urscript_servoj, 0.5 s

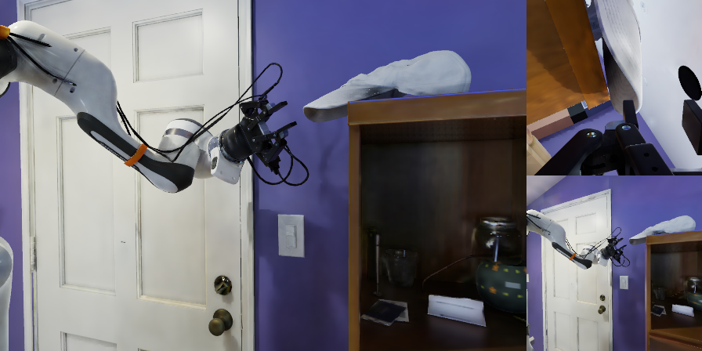R joints -9 -13 -13 -131 -110 87 -133, 357 -436 6, -26 -93 28, -24 34 91, 38. Camera -161 -715 -100, 84 54 -2, 54 -84 -1
servoj([-0.1567, -0.2338, -0.2331, -2.2871, -1.9160, 1.5113, -2.3144])
rq_move(145)

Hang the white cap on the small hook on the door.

servoj([-0.1626, -0.2614, -0.2364, -2.3029, -1.9363, 1.5349, -2.3376])
rq_move(143)
